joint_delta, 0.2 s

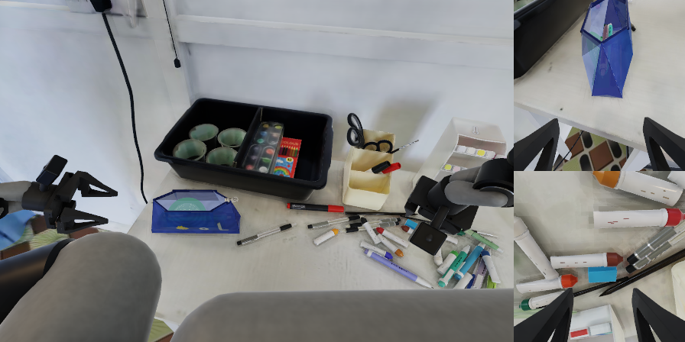R joints -92 71 -115 -109 -30 -6 -38, 362 -288 49, 20 -7 -98, 63 78 8, 47. L joints 21 87 11 -87 62 -32 -94, 388 382 71, 9 -91 -40, -100 -10 0, 69. Torso joints 680. Base. Camera 63 61 512, 69 0 -72, -1 -100 -1

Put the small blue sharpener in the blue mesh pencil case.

R517494509518500510517487 L500500500500500500500501 B500500500
